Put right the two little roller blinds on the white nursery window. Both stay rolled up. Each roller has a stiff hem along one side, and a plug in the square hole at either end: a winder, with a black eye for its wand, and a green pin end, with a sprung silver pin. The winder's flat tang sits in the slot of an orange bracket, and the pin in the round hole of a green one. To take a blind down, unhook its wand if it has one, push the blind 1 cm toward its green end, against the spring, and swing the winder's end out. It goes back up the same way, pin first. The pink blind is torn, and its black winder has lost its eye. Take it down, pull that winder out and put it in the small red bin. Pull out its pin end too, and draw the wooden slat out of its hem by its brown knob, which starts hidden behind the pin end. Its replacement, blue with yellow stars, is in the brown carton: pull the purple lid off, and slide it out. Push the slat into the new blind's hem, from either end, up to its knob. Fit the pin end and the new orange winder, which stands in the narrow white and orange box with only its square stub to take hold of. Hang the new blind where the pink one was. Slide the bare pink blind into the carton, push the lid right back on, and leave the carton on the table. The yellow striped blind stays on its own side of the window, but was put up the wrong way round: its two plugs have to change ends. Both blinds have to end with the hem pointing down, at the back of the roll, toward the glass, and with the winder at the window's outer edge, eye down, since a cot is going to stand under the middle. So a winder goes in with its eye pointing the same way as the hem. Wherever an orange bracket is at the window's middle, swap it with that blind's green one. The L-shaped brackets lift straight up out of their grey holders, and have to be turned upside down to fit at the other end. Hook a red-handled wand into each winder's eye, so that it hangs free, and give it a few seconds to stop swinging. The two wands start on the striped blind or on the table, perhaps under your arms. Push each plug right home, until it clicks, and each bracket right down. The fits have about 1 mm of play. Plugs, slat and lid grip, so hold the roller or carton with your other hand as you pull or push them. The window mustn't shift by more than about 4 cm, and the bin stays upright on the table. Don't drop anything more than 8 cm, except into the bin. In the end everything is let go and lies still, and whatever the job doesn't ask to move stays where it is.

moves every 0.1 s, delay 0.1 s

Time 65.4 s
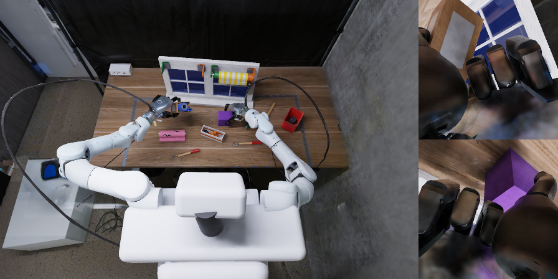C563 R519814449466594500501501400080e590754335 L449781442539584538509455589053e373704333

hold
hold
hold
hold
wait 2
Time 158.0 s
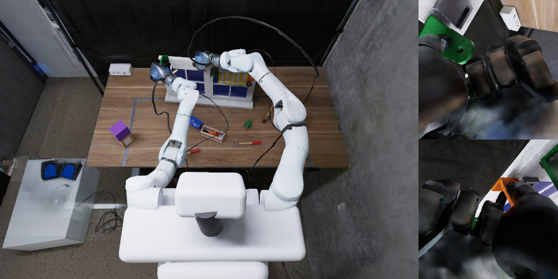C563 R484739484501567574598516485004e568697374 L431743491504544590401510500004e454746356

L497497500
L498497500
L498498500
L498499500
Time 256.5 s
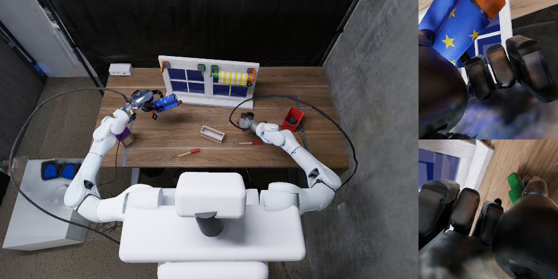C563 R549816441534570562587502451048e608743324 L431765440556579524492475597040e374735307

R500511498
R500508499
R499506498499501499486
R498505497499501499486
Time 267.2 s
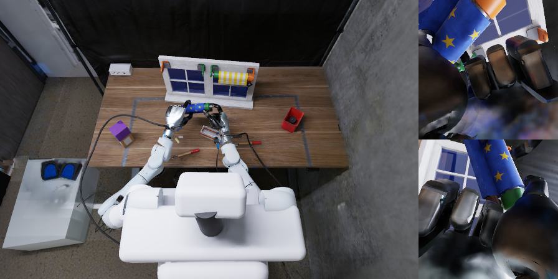C563 R490768431417468546465464413051e563776295 L468775437539558572483428567040e395762301

R525510486 L499499501
R526492494501500501500 L487494514505495505490
R526476501502501501500 L476489526510491509490
R517461518505501502500 L470484531512488511490
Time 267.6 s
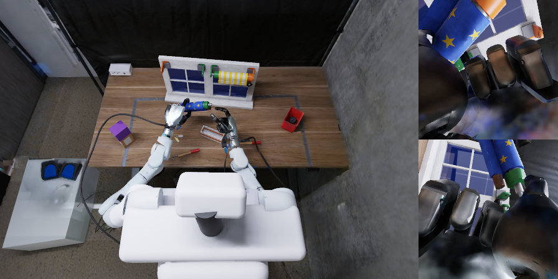C563 R500768428418467546465464413051e569775291 L464773441533555577483424562040e396763302

R507457530506501503500 L470482530513487513490
R498454538507501503500 L474480525512489512490
R493455540507501503500 L478482521511490510490
R489456539506500503500 L483483519510491509490
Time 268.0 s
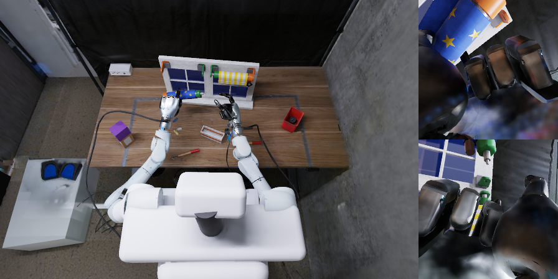C563 R503751439420461545465471411051e568775300 L452764453510543590488411544040e400764309

R485455536506500502500 L487484518509492509490
R484456533506500502500 L490485518508494508490
R483458532506499502500 L492486519507495507490
R483466531506499502500 L497489526505496505490
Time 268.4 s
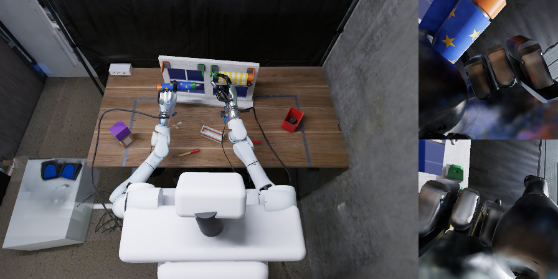C563 R499733454421454541465478409051e561773317 L446757460495531595495405531040e404765316

R484471529507499502500 L501490531504497504490
R490486517504499501500 L503494530502498503490
R496497506 L503499527
R498503501 L503502515
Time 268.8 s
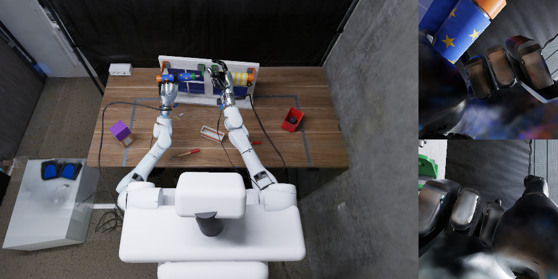C563 R495723463422450537466484407051e556769329 L446753471490526596499403526040e409764326

R497502500 L502502505
R497501500 L501502500
R498500500 L502501500
L502501500
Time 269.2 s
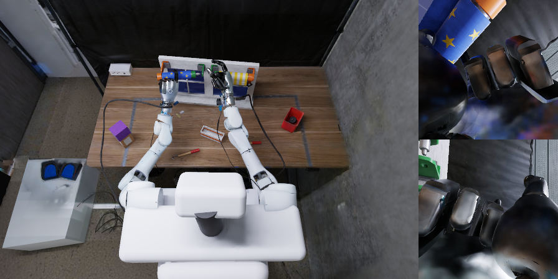C563 R494724463422450537467483407052e555769329 L447754474490526596499403526040e411763329

L502501500
hold
hold
hold
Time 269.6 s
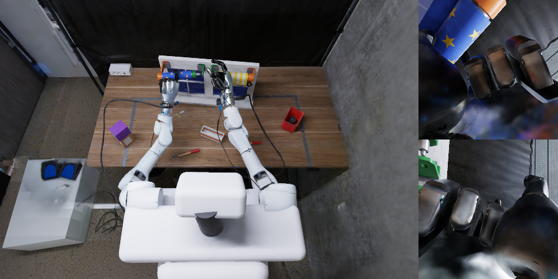C563 R494724463422450537467484407052e555769329 L447754474490526596499404526040e411764329

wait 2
L502500500
L505499500
L506499500
L507498500
L506498501
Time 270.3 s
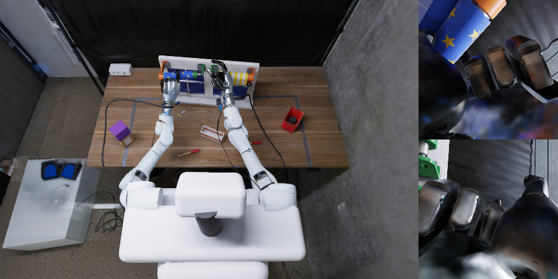C563 R494724463422450537467484407052e555769329 L449754474490527596499404527040e411764329

L505499501
L505500500
L505501500
L504500500
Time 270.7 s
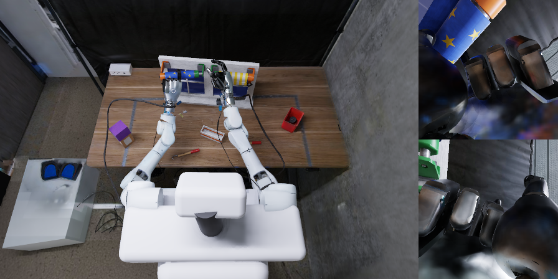C563 R494724463422450537467484407052e555769329 L451753474490526596499404526040e413764330

L505500500
L506501500499501499490
L507501501
L508500501
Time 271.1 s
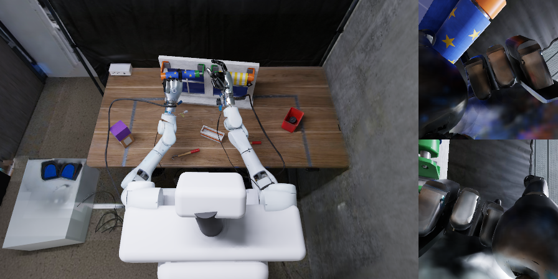C563 R494724463422450537467484407052e555769329 L452753475490527596498404527040e413764330

L508500501
L508500501501501501490
L507500501
L506500500
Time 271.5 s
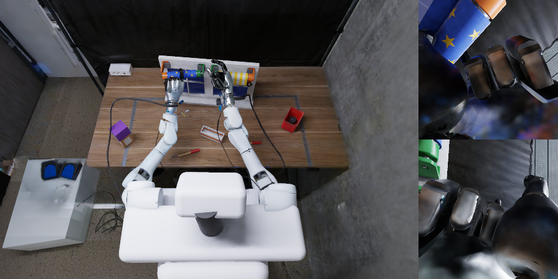C563 R494724463422450537467484407052e555769329 L454753475491527596498404527040e414764331

L504500499
L503500499
L503500499
L503500499
L503500499
L503500499
L502500499
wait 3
L501500504499505500490
L501500508499508500490
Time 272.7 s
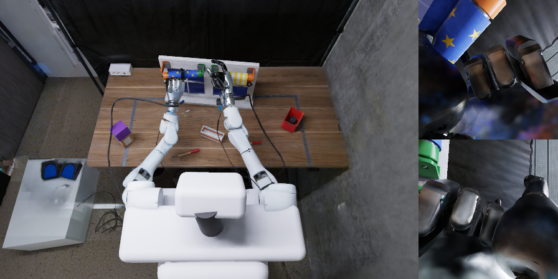C563 R494724463422450537467484407052e555769329 L455753475492527596499404527040e414764331

L500500506500506501490
L500500506500505500490
L500501507500507500490
L500500507500507500490
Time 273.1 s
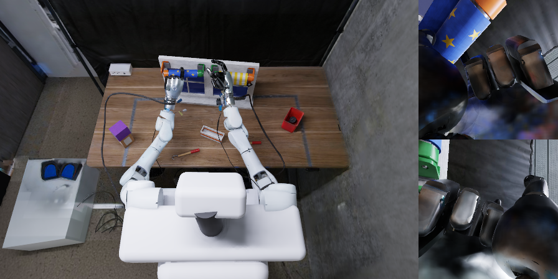C563 R494724463422450537467484407052e555769329 L455753478501527596501404527040e412761334

L500500507500506500490
L500500507500507500490
L499500505500504501490
L499500502
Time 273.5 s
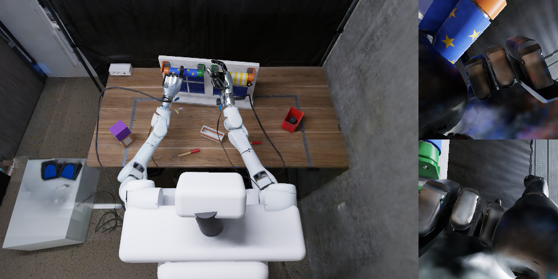C563 R494724463422450537467484407052e555769329 L455753480510527596504404527040e410759337

hold
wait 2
L498501501
L496501501500501499490
L495501501
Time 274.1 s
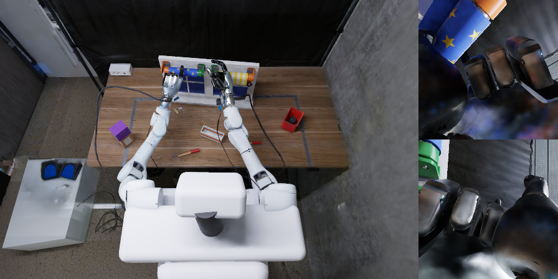C563 R494724463422450537467484407052e555769329 L455753481511527596504404527040e410758337

L493501501
L494500501
L493500501
L493500501
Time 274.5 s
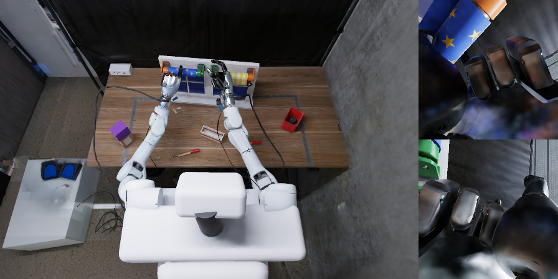C563 R494724463422450537467484407052e555769329 L454753481512527596504404527040e409758337

L493500501
L494500501
L494500501
L494500501
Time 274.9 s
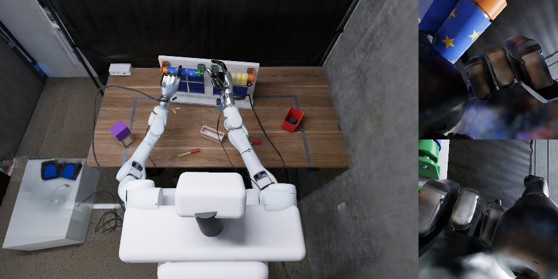C563 R494724463422450537467484407052e555769329 L453753481512527596504404527040e409758337

L495500501
L495500501
L495500501
L495500501
L496500501
hold
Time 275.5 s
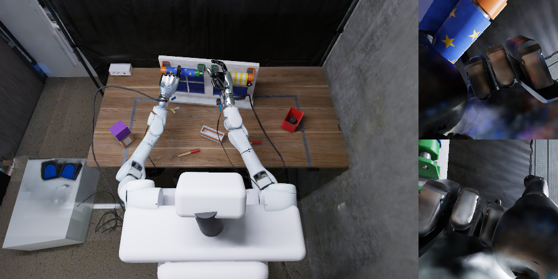C563 R494724463422450537467484407052e555769329 L452754481512527596504404527040e409758337

hold
L501500500500500500514
hold
hold
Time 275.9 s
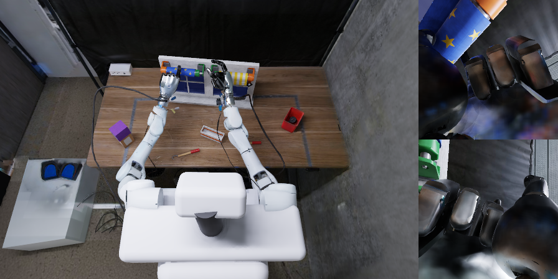C563 R494724463422450537467484407052e555769329 L452753481511527596504404527044e409758337

L501501500500500500490
L501500500500500500489
L501500500
hold
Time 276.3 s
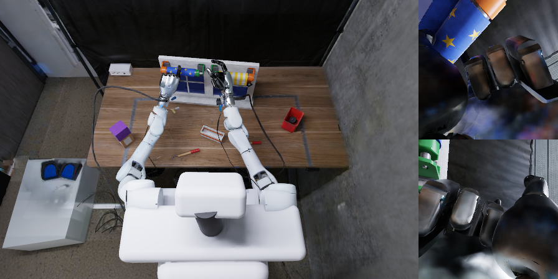C563 R494724463422450537467484407052e555769329 L452753481511527596504404526040e409758337

hold
hold
L499500500500500500514
L497500500500500500514
L498497488500500500506
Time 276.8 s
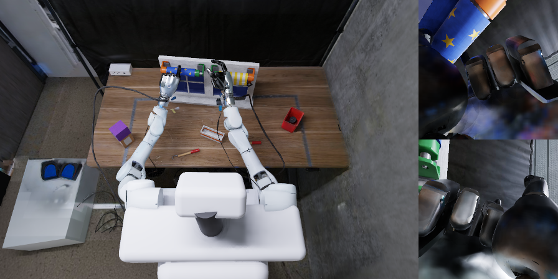C563 R494724463422450537467484407052e555769329 L452753481511527596504404526048e408758336

L498493476
L499492470
L499491469
R511501501 L492498461495498496500
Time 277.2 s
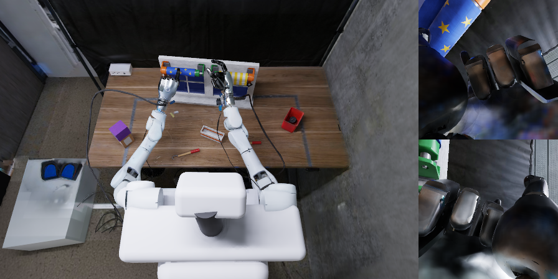C563 R494724463422450537467484407052e556769329 L451751472511527596504404527050e403759328

R522503502 L487505454490496492500
R530504503 L491521452483496487495
R530504502 L496533454477496483495
R527502501 L504540455476497483495
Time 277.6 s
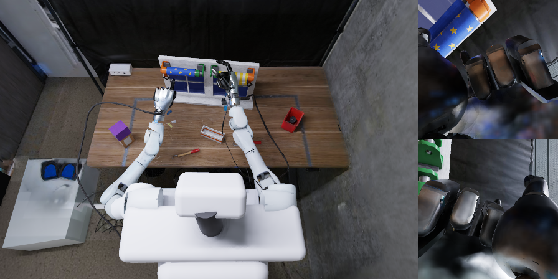C563 R501725463422450536467483407052e559769328 L446758456510544589489412545049e395760311

R524502501 L509540457476499484500
R521501500 L513540458477500486495
R519500500 L514538459479500488500
R518500500 L518537458479501488495
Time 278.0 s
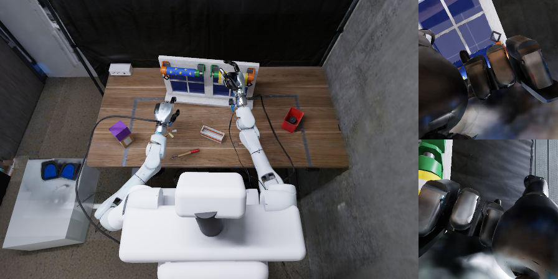C563 R510725464422450537467484407052e563769327 L450776439521569569471437572042e393761296

R517500500 L520536458480502489500
R517500500 L521533457481503490500
R517500500 L521533456481503491500
R516500500 L522531455482503491500
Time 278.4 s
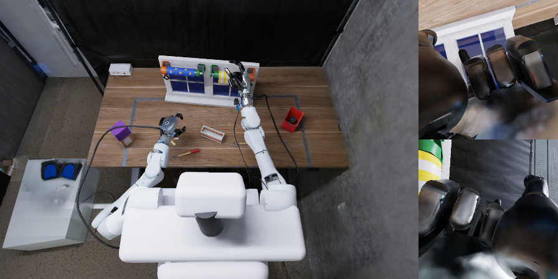C563 R516725464422450536467484407052e566769326 L458791421534582545466467588037e392760287

R516500500 L523531455483503491500
R518498499 L522534456484503492500
R520498499 L521536458485503493500e499496487
R516498500 L515536472490503495500e501499492
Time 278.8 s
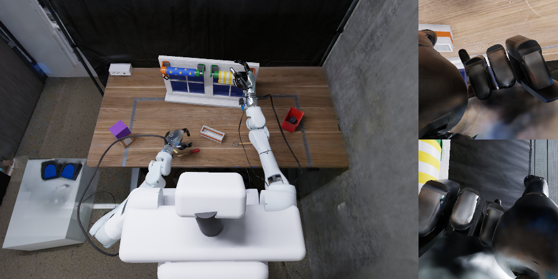C563 R522724463422450536467484407052e569769325 L466805403546586523467493594037e393759280

R511499500 L507535485495502498500
R506500499 L501523494
R503501499 L501510496
hold
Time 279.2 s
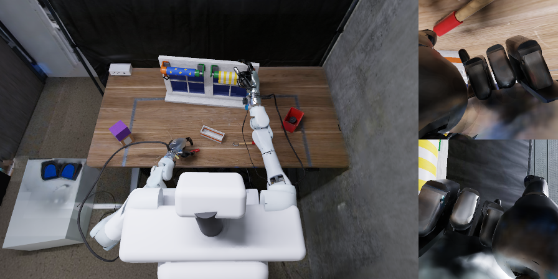C563 R526724463422450537467484407052e571769324 L469815398549586516469501595037e393759278

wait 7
L500507500
L500514500
L500518500
L499518501
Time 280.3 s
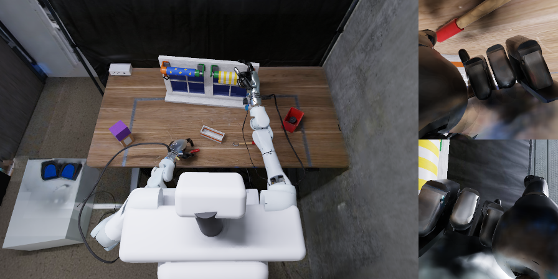C563 R526724463422450537467484407052e571769324 L470819397549586516469501595037e394759278

L499515501
L499513501
L500508501
L500506500
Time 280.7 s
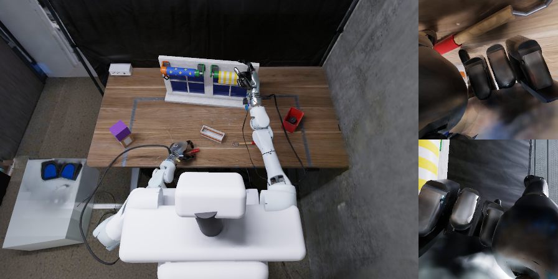C563 R526724463422450537467484407052e571769324 L469825397549586515469501595037e395761279

L502502502500499500480
L503502502500499500480
L500500500500500500494
L500500500
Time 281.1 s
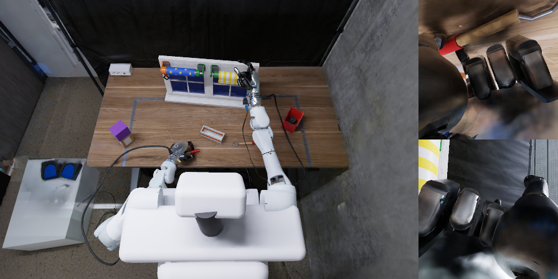C563 R526724463422450537467484407052e571769324 L470825397550585516469501595016e396761279

hold
hold
hold
L498500501500499501483
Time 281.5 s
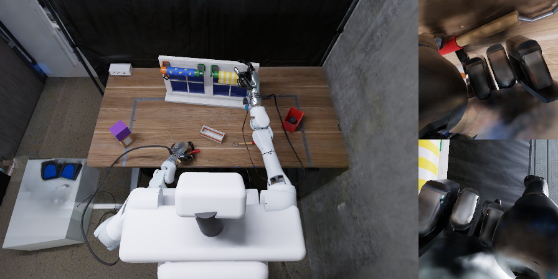C563 R526724463422450537467484407052e571769324 L471825397550585516469501595016e396761279

L498500501500499501483
L500500501500500500487
L501500500500500500487
L500500500500500500487
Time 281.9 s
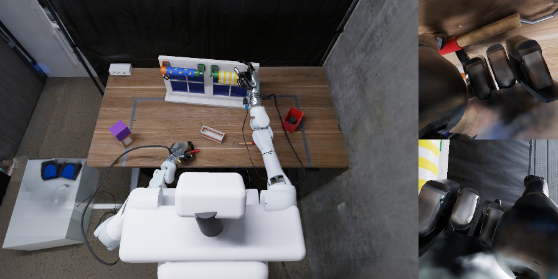C563 R526724463422450537467484407052e571769324 L470825397550585516469500595015e396761279

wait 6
L500493500
L500486500
L500481501
L500481501
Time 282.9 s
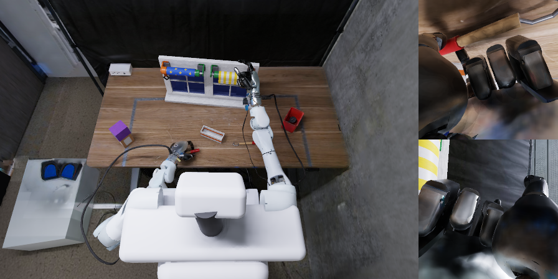C563 R526724463422450537467484407052e571769324 L470822397550585515469501595015e395761279

L500481501
L500480501
R494497501502498497500 L498479502502500501490
R488494501503495495500 L496479502503500502490
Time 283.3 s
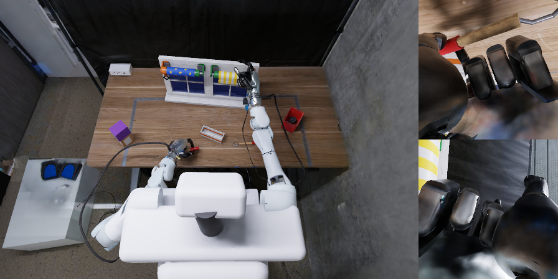C563 R526724463421450536467484407052e572768325 L470815397549586516469501595015e394759279

R472489501506489491500 L492480521510502508490
R459487501508485487500 L488481541516504514490
R452490501508486486500 L492483554519507518490
R451493500507488487500 L498486558519509520490
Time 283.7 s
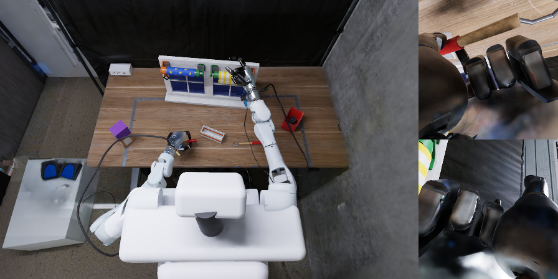C563 R514720463410460519481496402052e573764333 L466807408537588529473481594015e392759285

R448498498506488487500 L504487559518511522490
R447499496506488487500 L506488559517513523490
R449502494506489486500 L507491557515514525490
R450504493506490486500 L505493555514513527490
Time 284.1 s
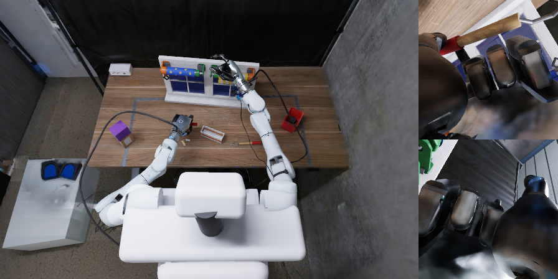C563 R493720462403477500498506400052e571757344 L468801432515586548500451587015e393760305

R454507493506490486500 L502497552512512529490
R456509492506490485500 L499499551510512529490
R460511493506491485500 L491502550507511530490
R461512492506491484500 L484502550506510531490
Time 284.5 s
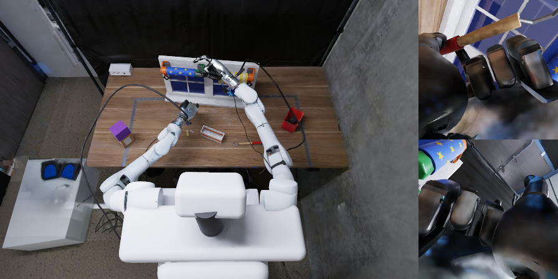C563 R476724459401499486514513402052e567749353 L468799453490578562538445575015e395755324

R463516493506491483500 L475502550505508532490
R465517494507491483500 L469503550503507532490
R466519496507492482500 L461501548500505530490
R466520497507493481500 L457498546499503528490
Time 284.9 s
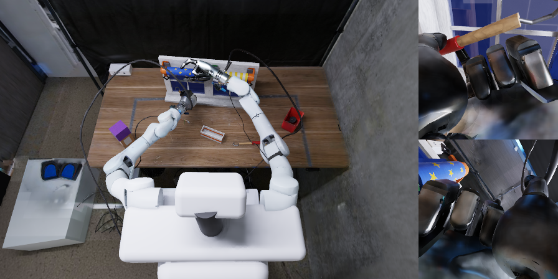C563 R461731457406524475529516406052e561740361 L458800473465563569567465565015e399747342

R464520499508494480500 L457495541498502523490
R462520500509494479500 L461495536496502519490
R471515500508495483500 L468495520497501512490
R482509501506497488500 L477496505498500506490
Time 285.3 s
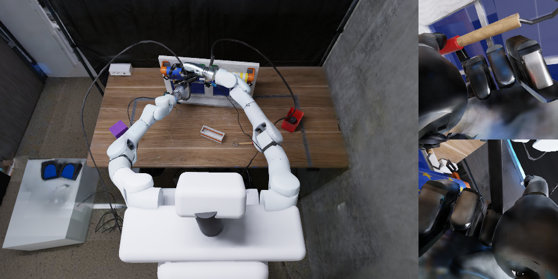C563 R447739456419551471541516410052e553729368 L442799489450552569577489563015e403737354

R493506502503499494500 L488501497498500503490
R497502500 L497501498
L502499500
hold
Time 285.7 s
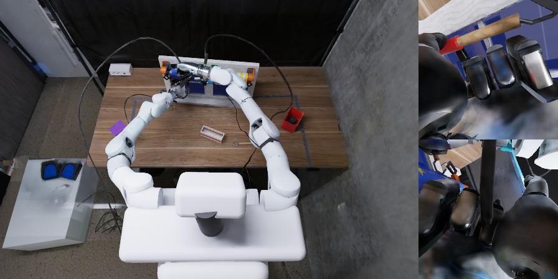C563 R444741457423558472544516412052e549724370 L438798489448551568577493564015e402735355

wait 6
L498500497
L495500495499502500490
L492501493
L492500493499502500490
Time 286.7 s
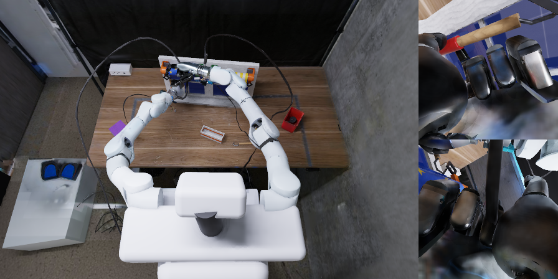C563 R444741457424558472544516412052e549724370 L437798488449551569578494563015e401735354

L494501493
L493502494
L493503493
L494502494
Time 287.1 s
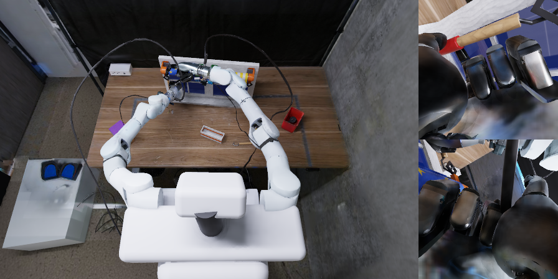C563 R444741457424558472544516412052e549724370 L434799485450552569579495561015e398734352

L495501497
L499502500
L500504501
L500504501
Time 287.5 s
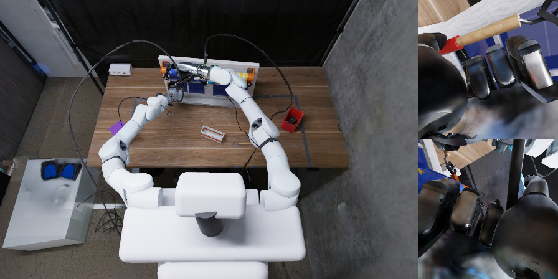C563 R444741457424558472544516412052e549724370 L433800484450552569579494561015e397735351

L499506501
L500507501
L500506500
L499505499
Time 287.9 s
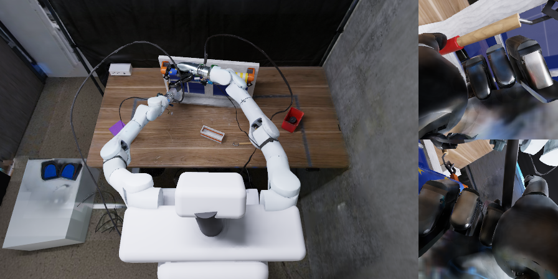C563 R444741457424558472544516412052e549724370 L434801485450552570579494561015e398735352

L499505498
L499505498
L499505498
L499505498
L499505498
L499504498
L499504498
L499504498
L499504498
L499504498
L499504498
L499504498
L499504498499500500514
L499504498
